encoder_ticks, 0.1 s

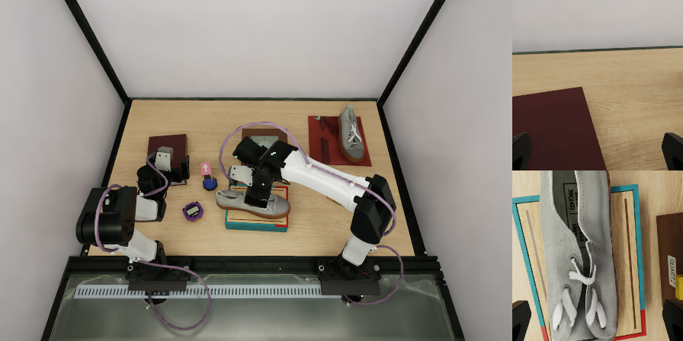R joints 54 99 87 -65 -2 -27, 213 -4 168, 12 21 -97, 98 -17 9, 92. L joints 3 89 13 61 12 0, 367 282 119, 95 -18 -24, -17 -98 4, 92. Camera -179 -1 961, 50 -1 -86, 0 -100 1
2660,3169,3035,1313,2026,1746,92,2076,3060,2200,2747,2183,2050,92

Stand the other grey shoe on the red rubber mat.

2682,3190,3064,1300,2024,1760,92,2076,3060,2200,2747,2183,2050,92
